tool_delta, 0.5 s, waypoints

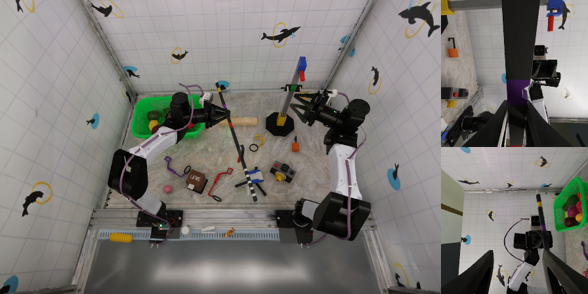R 242 557 499, -83 -3 56, -3 100 1, 45. L 2 640 517, 99 5 10, 6 -100 -4, 14. Camera 945, -3 87 50, 100 4 0

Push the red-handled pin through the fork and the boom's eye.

R584489482497529501499 L519494520499529498486
